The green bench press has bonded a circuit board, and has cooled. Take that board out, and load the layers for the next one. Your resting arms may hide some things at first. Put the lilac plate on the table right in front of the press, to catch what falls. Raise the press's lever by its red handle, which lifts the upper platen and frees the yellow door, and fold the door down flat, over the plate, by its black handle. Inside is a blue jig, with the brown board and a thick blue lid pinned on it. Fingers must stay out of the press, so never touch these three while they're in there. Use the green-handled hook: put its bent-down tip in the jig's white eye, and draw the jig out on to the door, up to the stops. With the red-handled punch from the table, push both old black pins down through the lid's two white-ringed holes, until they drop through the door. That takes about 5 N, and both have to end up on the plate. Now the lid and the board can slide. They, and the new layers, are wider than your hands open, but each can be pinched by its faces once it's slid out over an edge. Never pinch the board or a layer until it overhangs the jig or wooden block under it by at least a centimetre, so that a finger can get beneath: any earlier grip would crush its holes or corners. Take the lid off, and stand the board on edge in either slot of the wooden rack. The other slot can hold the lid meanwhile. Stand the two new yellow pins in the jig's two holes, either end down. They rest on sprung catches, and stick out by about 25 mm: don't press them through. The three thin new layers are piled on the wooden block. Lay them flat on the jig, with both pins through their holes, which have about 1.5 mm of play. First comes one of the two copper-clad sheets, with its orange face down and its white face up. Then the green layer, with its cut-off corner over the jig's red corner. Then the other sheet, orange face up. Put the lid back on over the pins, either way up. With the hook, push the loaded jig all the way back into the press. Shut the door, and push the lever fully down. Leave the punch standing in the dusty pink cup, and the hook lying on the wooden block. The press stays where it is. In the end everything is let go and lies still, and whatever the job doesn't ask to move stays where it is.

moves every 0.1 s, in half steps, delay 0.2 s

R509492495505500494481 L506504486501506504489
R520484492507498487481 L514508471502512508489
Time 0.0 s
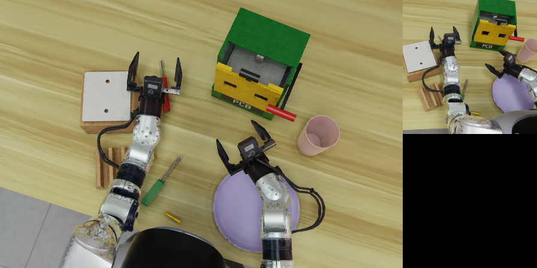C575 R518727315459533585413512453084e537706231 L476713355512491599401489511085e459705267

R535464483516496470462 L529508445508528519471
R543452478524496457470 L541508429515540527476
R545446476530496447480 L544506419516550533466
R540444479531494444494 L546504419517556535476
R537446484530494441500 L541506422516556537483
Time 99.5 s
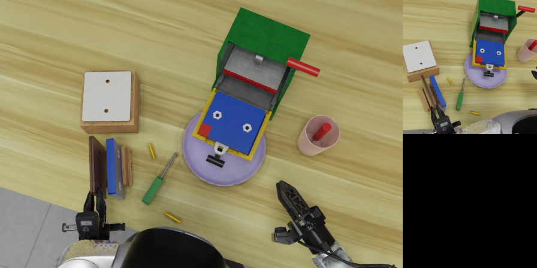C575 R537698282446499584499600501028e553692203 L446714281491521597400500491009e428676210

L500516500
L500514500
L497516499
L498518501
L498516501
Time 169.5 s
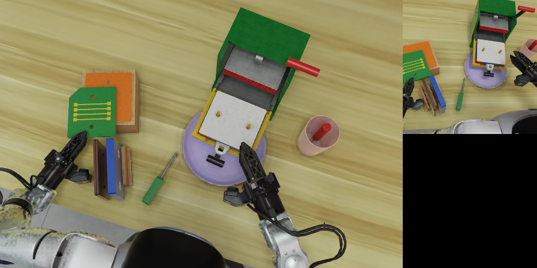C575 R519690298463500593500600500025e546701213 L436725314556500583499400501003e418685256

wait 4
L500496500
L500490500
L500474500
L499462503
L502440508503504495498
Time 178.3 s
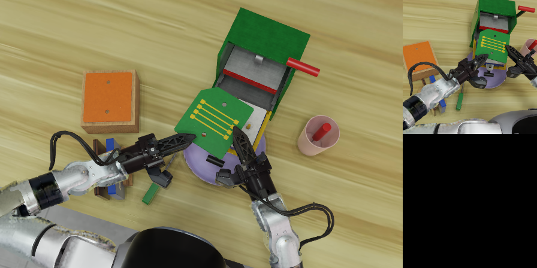C575 R516690307463500593500600500003e543704222 L498690302594499535499400500007e417676264

hold
L495498497
L491498497
R498500501502496499498 L483500493
R497500499502490499498 L477498488
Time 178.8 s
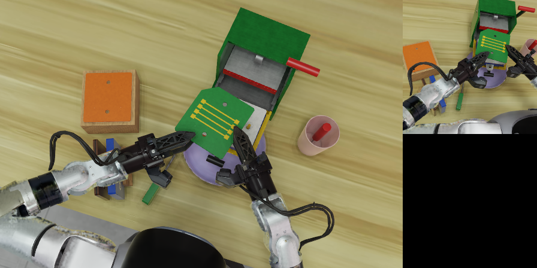C575 R516690307463500593500600500003e544704222 L497690302593500536500400499032e416675264

R495502497499476498498 L475498487497514499500
R495504497497466499498 L479496488497524499500
R494502495498456501498 L479500492497530499500
R492502494497452505498 L476502491497530499500
R494502494497454505498 L474506489498532501500
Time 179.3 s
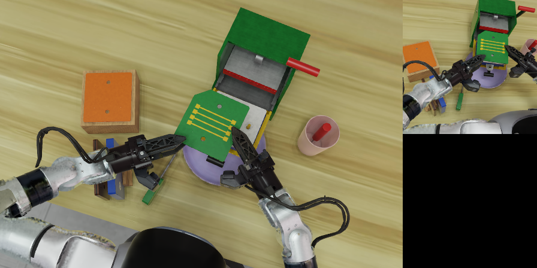C575 R514690306449501586503600501003e550701225 L493689300596499527500400499032e415670264

R492502494497456505498 L473510487497532503500
R491504492497456503498 L473508487496532501500
R491504492497458503498 L471508488494532502500
R493506492497460503498 L469508489497534503500
R494506494497462503498 L467508489497536503500
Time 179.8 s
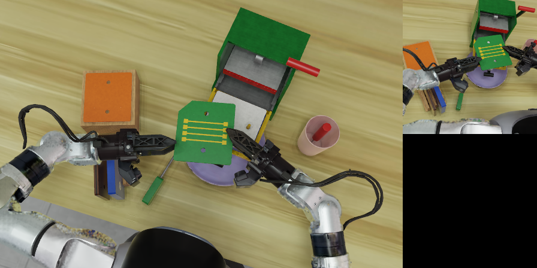C575 R512689305422500562502600502003e557693235 L489689297600498502498400498032e417670268

R494506495496464501498 L477510493495522504500
R494508495496466499498 L484512496495508504500
R499506498496480499498 L494506500
R504508499496492499498 L497502503
R504502501 L497500503
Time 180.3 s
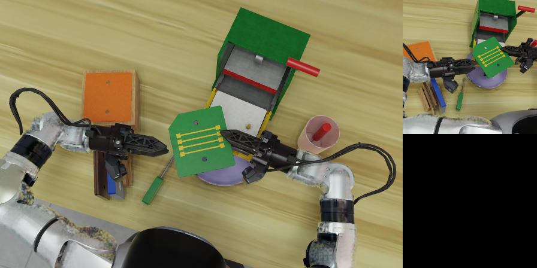C575 R509689304407500537501600502003e557686247 L485690295599499484499400499032e420672272

R504496505 L499498503
R504494505
R504494505
R504494505
R501494504
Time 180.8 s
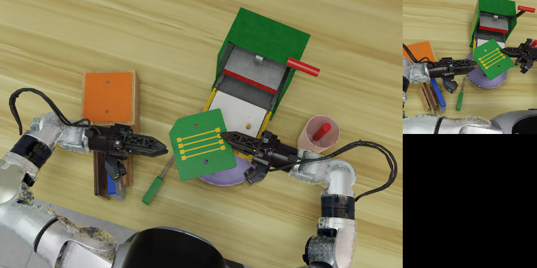C575 R509691303406501535501600500003e557686249 L484690295599499484499400500032e420672272

R501496504
hold
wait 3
L502500499498500501492
L504500501498500501492
L512500498
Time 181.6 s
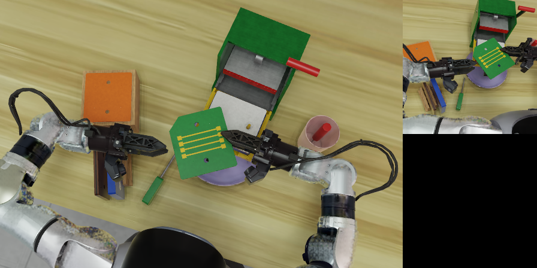C575 R509690304407501536501600500003e557685249 L484690296599499484499400500031e420672272

L518500499
L524498497501502497500
L524498495
L522498495
L520496496
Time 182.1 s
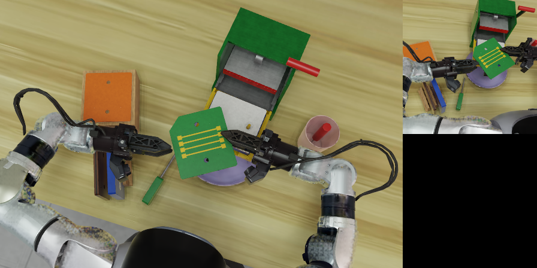C575 R509690304407501536501600500003e557685249 L487691296599500485500400501025e421673273

L520496496501504497500
L520496496
L515496495
L510496497
L507496496
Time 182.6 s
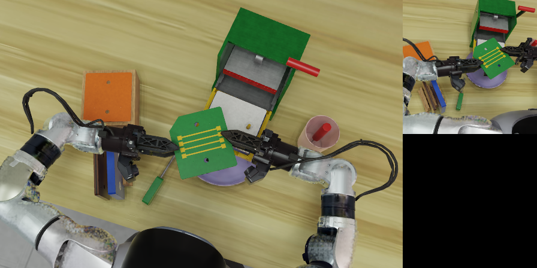C575 R509690304407501536501600500003e557685249 L490691295599499484499400501025e422674274

L505496496
L503496497
L503496497501502497476
L503496497499502498476
L502498499500502500489
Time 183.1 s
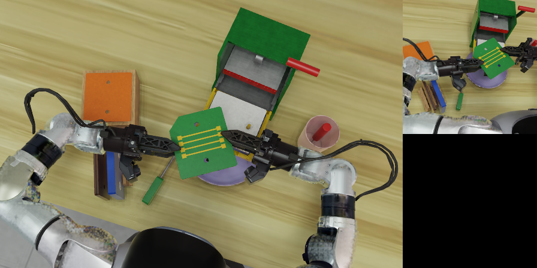C575 R509690304407501536501600500003e557685249 L491691295599499484499400501018e422675274

hold
hold
hold
hold
hold
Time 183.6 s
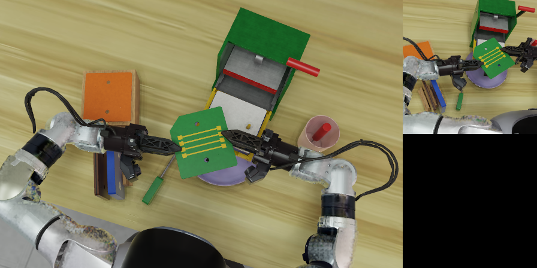C575 R510690304407501536501600500003e557685249 L491690295599498483498400500003e422675274

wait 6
R499500498501500502522
R499500498501500502522
R499500498500500500515
R502504499 L499496503
R511504496
R521502494
R543502484
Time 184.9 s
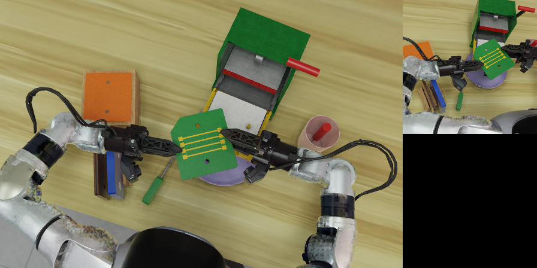C575 R509690304406500535501600501023e557685249 L491691295598499482499400501003e422675274

R561506479
R562516477500518500500
R556524477503534501500e530510415
R544516480508544504500e524516396
R533506486509546503500
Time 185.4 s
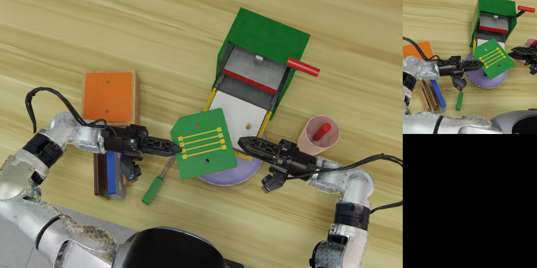C575 R519692299409500541500600499023e560685244 L491691295598499483499400501003e422675274

R529504487506548505500 L504504499505498496498
R538504488504552501500 L510508499509494495498
R547504483502554499500 L522516497520488490498
R558508478501556496500 L533520498527484485498
R542502487503536495500 L544518501530476482498
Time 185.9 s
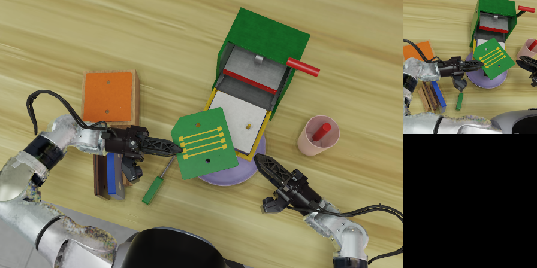C575 R527698294430498571497600500023e561689221 L492692295599497485497400497003e422676273

R522494497505516494500 L550512506528470483498
R507496502503504495500 L555506514515460487498
L559502522504454492498
R501504497 L554502527491448499498
R501508496 L547502529482446501498
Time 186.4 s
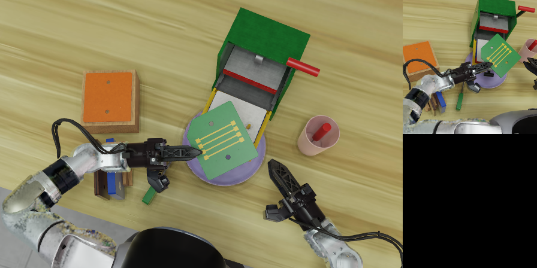C575 R533698292445498583499600502023e559689211 L502696296599488506489402481003e424687267

R501506497 L538516528476446503498
R501504497 L533526525475446506498
L528550523477444507498
L524564522481442506498
L519566521489458505498
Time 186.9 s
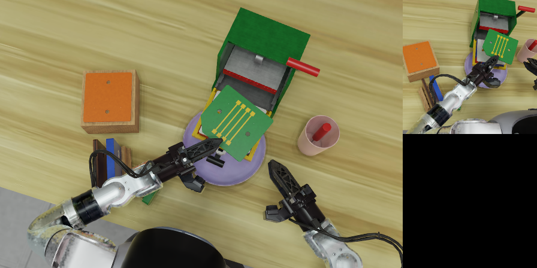C575 R534698292445499584499600501023e559689211 L511699303588493548496400493003e431699258

L517564520495478506498
L513540507499494504498
L513516494
L510500486
L512496486
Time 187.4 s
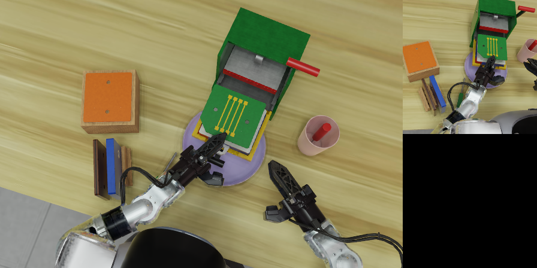C575 R534698292445499584500600501023e559689211 L513711309573500569500400500003e442706253

L512496486
L512496486
L510498486
L506498492
L503498495
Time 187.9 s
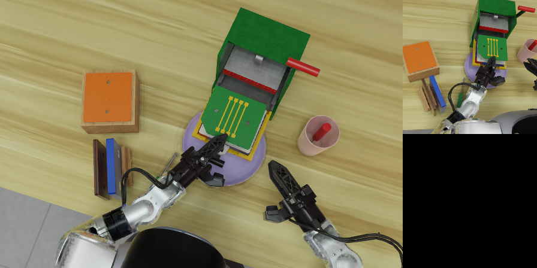C575 R534698292445499584500600501023e559689210 L514711308573500568500400500003e442706253

hold
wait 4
L500502500
L497506499
L497510499
L498512501
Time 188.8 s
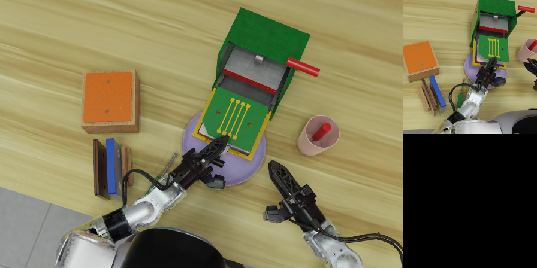C575 R534698292445499584500600501023e559689210 L515711307574499568499400500003e442706253

L499510503
L501510504
L502512506
L502514508
L503514510
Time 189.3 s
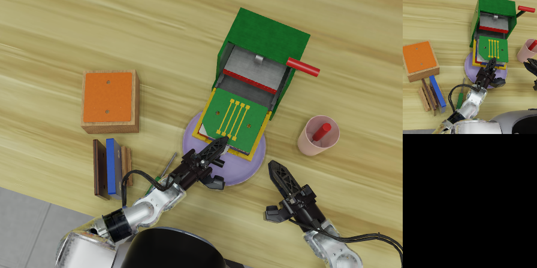C575 R534698292445499584500600501023e559689210 L515712307574499568499400499003e442706252

L502514508
L502516506
L501516504
L502516506
L501512504
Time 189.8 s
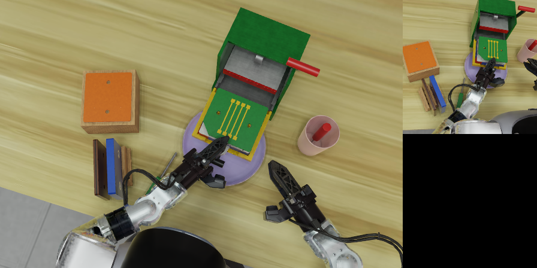C575 R534698292445499584500600501023e559689210 L515715308574499568499400499003e443707253

L501510502
L501504502
hold
hold
hold
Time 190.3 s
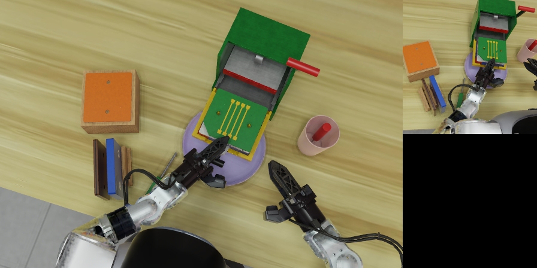C575 R534698292445499584500600501023e559689210 L515716309574499568500400499003e444707253

hold
hold
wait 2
L500498500500500500514
L500496500500500500509
L500496500498500501505
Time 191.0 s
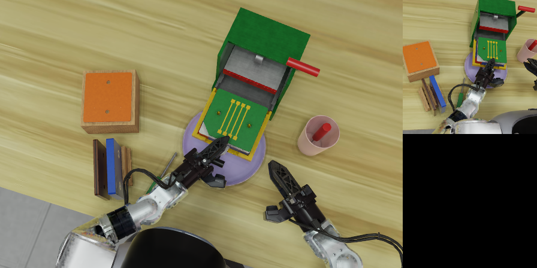C575 R534698292445499584500600501023e559689210 L515717309574499568500400500004e444707253

hold
L494502495
L489502493
L478502484
L471500475
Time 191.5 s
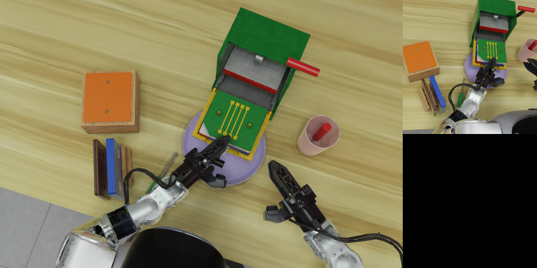C575 R534698292445499584500600501023e559689210 L515716308574500567499400500012e443707253

L466496471
L466492471
L465482488495500510500
L464470507487498519500
L461458523480496523500
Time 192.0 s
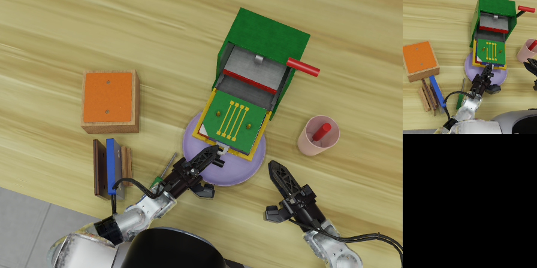C575 R534698292445499584500600501023e559689210 L509717303574502567501400502012e437705249

L458460526477494522500
L450460528476494524500
L445458532477494526500
L437458534475494527500
L433460535475492527500
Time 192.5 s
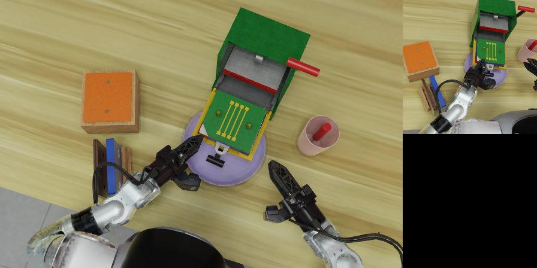C575 R534698292445499584500600501023e559689210 L500709308570526567519403517012e429699253

L451472526482494516500
L449474524484494515500
L435476528483494518500
L441476527486494517500e480466510
L439478525488494514500e482470501
